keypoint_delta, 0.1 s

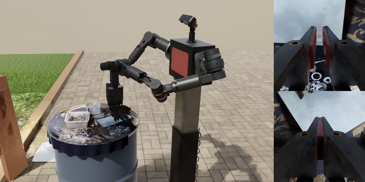R -163 811 1752, 1 83 -56, -100 1 -2, 0. L -135 806 1686, 0 100 1, 83 -1 56, 9. Camera 838, 0 34 94, 100 0 0

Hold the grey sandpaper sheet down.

R500503500500500500500500500 L500503501495500497502500503
